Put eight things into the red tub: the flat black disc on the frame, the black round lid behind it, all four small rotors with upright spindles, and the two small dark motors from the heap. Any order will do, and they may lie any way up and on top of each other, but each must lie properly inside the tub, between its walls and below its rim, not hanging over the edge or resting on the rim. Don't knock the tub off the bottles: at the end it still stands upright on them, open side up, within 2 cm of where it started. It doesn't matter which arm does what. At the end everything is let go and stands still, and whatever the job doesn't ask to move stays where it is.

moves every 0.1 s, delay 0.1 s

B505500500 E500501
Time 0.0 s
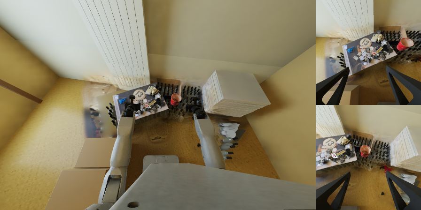C559 R576680358503562579599488505089e574647207 L439678359494562578599511499089e448647208 E500560

R499498502 L501497501 B510499496
R499498502 L501497501 B514498495
R500498501 L501497501 B518497494
L500498501 B519497493
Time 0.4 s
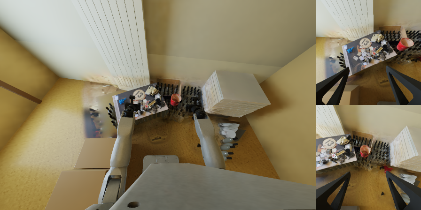C559 R576680359504562578599488505089e574647207 L440678359494562578599511499089e448647209 E500560

L500498501 B519496493
B520496493
B519496493
B520496493
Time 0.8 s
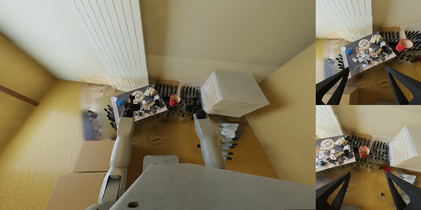C559 R582683360504562578599488505089e579650208 L445681361494562578599511499089e453650211 E500560

B519496493
B519496493
B519496493
B519496493
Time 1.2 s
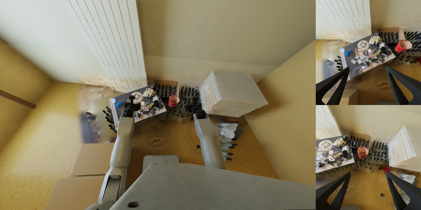C559 R581681362504562578599488504089e578649210 L445679364494562578599511498089e452649213 E500560

B520496493
B520496493
B520496493
B520496493
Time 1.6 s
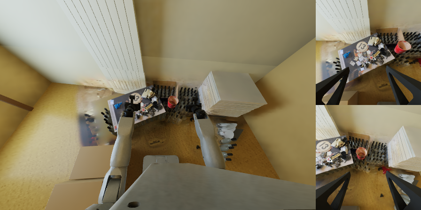C559 R583685360504562578599488504089e580652208 L447683362494562578599511499089e454652211 E500560

B519496493
B519496493
B519497494
B519497494
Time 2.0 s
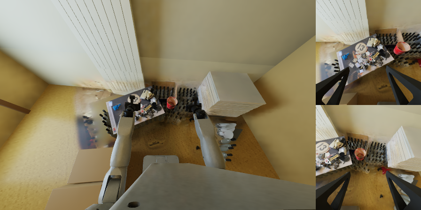C560 R585679358504562578599488504089e581646207 L449677360494562578599511498089e456646209 E500560

B519497493
B519496493
B519496493
B520496493
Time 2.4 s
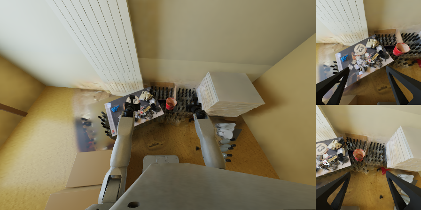C559 R585687359504562578599488505089e582654207 L448684360494562578599511499089e456654210 E500560

B520496493
B520496493
B520496493
B519496493
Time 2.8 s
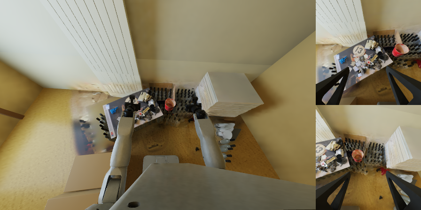C559 R584684362505562578599488504089e579652211 L448682365495562578599511498089e454652214 E500560

B519496493
B519496493
B519496493
B519496494
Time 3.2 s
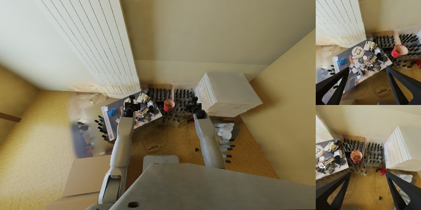C560 R582685358504562578599488505089e579652207 L446682360494562578599511499089e454652209 E500560

B520496493
B520496493
B520496493
B520497493
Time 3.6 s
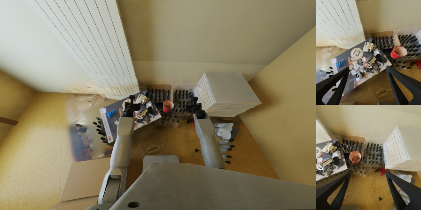C560 R583683356504562578599488504089e579650204 L447681358495562578599511498089e453650207 E500560

B519497493
B519497493
B519496493
B519496494
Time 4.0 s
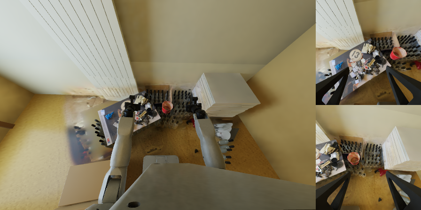C559 R583682361505562578599488504089e579649209 L447680364495562578599511498089e453649213 E500560

B519496494
B520496493
B520496493
B520496493
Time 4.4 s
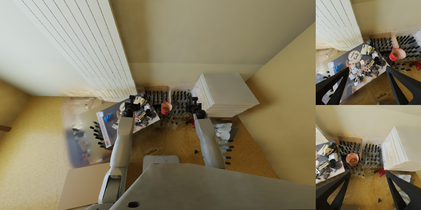C559 R583682361504562578599488504089e580650210 L446680363494562578599511499089e454650212 E500560

B520496493
B519496493
B519496493
B519496493
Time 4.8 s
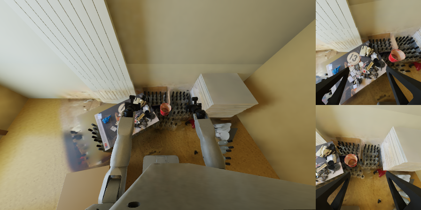C559 R582682361504562578599488505089e579649210 L445679363494562578599511499089e453649212 E500560

B519497493
B520497493
B520497493
B520496493
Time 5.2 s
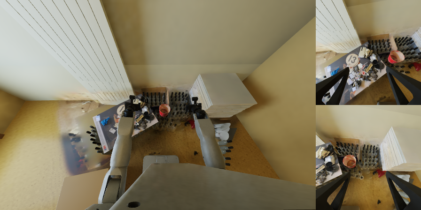C559 R584684362504562578599488504089e581651210 L448682364494562578599511498089e455651213 E500560

B520496493
B519496493
B519496494
B519496494
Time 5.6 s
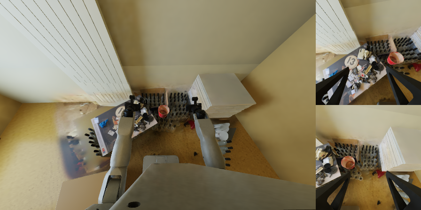C560 R581682359504562578599488504089e577649207 L445680361494562578599511498089e451649210 E500560

B519496493
B520496493
B520496493
B520497493
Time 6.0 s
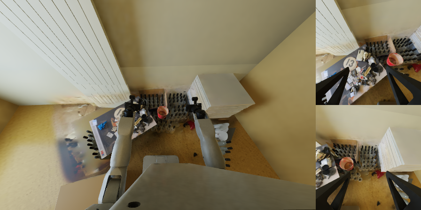C559 R582680361504562578599488505089e579647209 L446677362494562578599511499089e453647211 E500560

B520497493
B520497493
B519496493
B519496493
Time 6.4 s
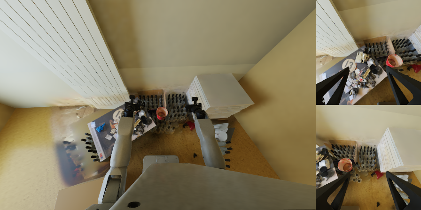C559 R581683359504562578599488504089e578651207 L445681361494562578599511499089e452651210 E500560

B519496493
B519496494
B520496494
B520496493
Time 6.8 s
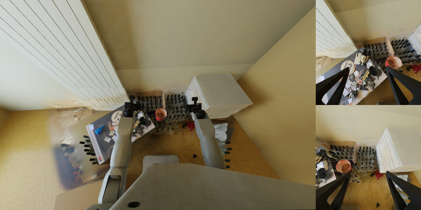C559 R582685359504562578599488504089e579652208 L446683361494562578599511499089e453652210 E500560

B520497493
B520497493
B520497493
B519496493
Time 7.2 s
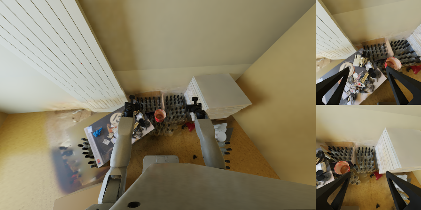C559 R587678362503562578599488506089e585645211 L450676362493562578599511500089e460645212 E500560

B519496493
B519496493
B520496493
B520497493
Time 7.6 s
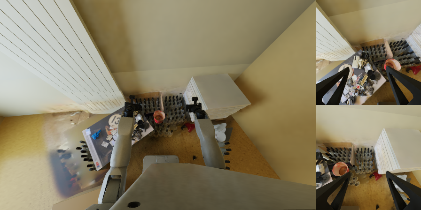C559 R583685362504562578599488504089e579652211 L446682364494562578599511498089e453652213 E500560

B520497493
B520497493
B520496493
B519496493
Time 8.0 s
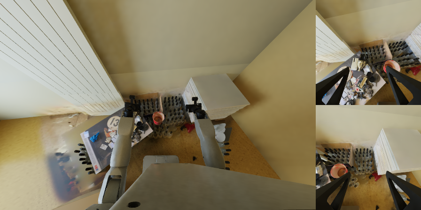C559 R583685362503562578599488505089e582652210 L447683362493562578599511500089e456652211 E500560

B519496493
B519496494
B520496494
B520496493
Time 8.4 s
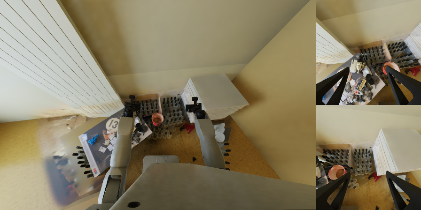C559 R582679359504562578599488504089e578647208 L445677361494562578599511499089e452647211 E500560

B520497493
B520497493
B520497493
B519496493
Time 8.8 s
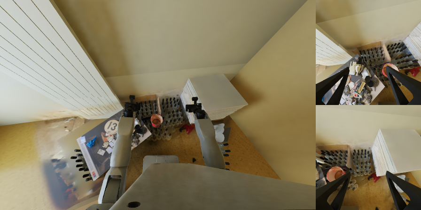C559 R579682361505562578599488503089e573650210 L442680365496562578599511497089e447649214 E500560

B519496493
B519496493
B520497493
B520497493
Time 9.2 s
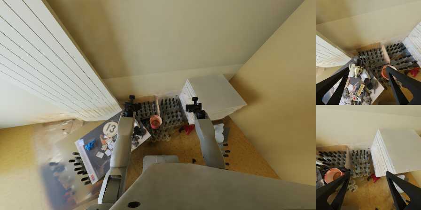C559 R584681364504562578599488504089e581648212 L448679365494562578599511499089e455648214 E500560

B520497493
B520496494
B520496493
B520496493
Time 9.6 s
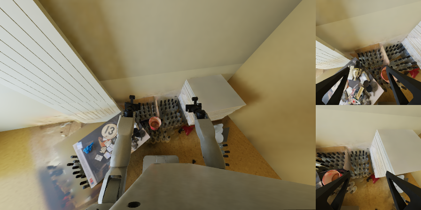C560 R582685359504562578599488504089e579652208 L446683361494562578599511499089e453652210 E500560

B520496493
B519497493
B519497493
B519497494
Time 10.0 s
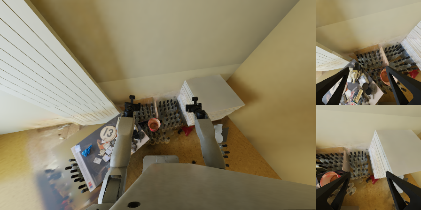C559 R581682363504562578599488505089e578649211 L445680364494562578599511499089e452649213 E500560

B520497493
B520496493
B520496493
B520496493
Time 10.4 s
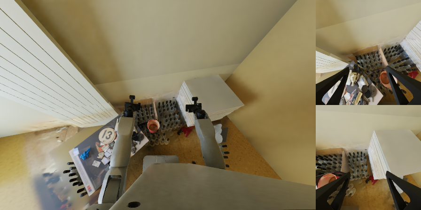C560 R580686359503562578599488506089e579653208 L443684359493562578599511500089e453653208 E500560

B520496494
B520497493
B515498495
B510498497
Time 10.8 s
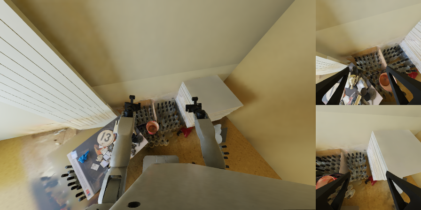C560 R583682360504562578599488504089e579650209 L446680362494562578599511499089e454650211 E500560

B505499499
hold
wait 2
R501513494497500500500 L501511490496500499500
R502527487495500501500 L502523480492499499500
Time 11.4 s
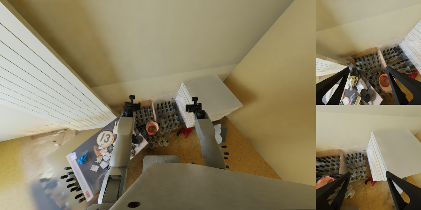C560 R583684359504562578599488504089e579651207 L447682361494562578599511498089e454651209 E500560

R504534483494501501500 L503529474491499499500
R503538480493501501500 L503531472491499498500
R504536481493501501500 L504531472490499498500
R503534483494501501500 L503530474490498498500
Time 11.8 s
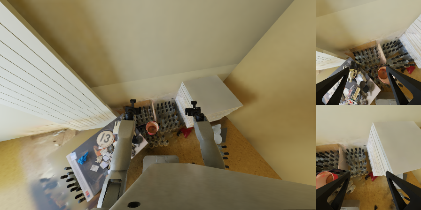C560 R584696353504568573599489504089e579651205 L448691351494571570600510498089e455651205 E500560

R503534483494500501500 L503529475491498498500
R503535482493500501500 L503529474491499498500
R503534481493501501500 L503529473490499499500
R503534482494501501500 L502529473490499499500
